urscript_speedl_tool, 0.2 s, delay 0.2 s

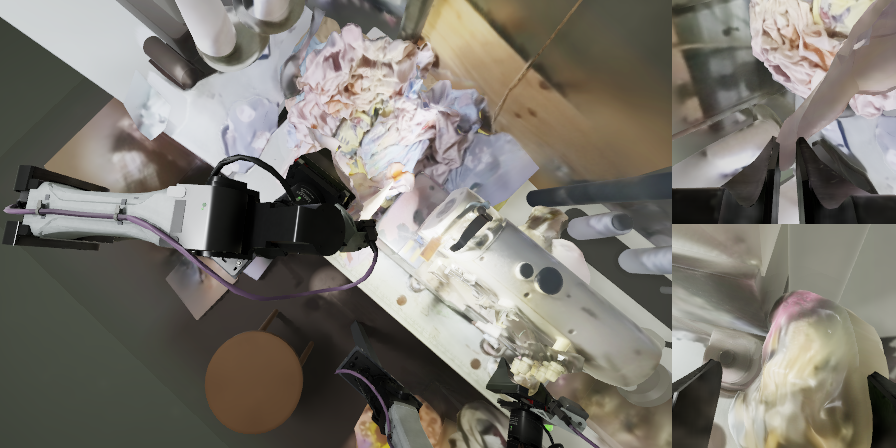R 422 733 -238, 41 38 83, 89 2 -45, 72. L -11 491 172, 55 56 62, -33 83 -45, 9. Camera 806, 1 99 13, 100 -1 0

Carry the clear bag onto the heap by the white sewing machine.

speedl(in_tool([-0.001, -0.003, 0.000, -0.02, -0.01, 0.00]), a=5) # right
rq_move(160) # right
speedl(in_tool([-0.001, -0.083, 0.044, 0.19, -0.02, 0.02]), a=5) # left
rq_move(255) # left
